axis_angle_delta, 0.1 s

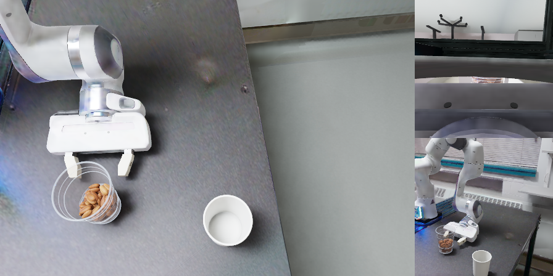R 341 -165 30, -3 -97 -24, 100 -2 -3, 79. Camera 540 -390 580, 4 45 -89, 100 -8 0

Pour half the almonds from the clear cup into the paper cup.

position: 0.8 -0.4 -0.3; rotation: 0.11 -0.75 0.65 2.0; gripper: 8.0
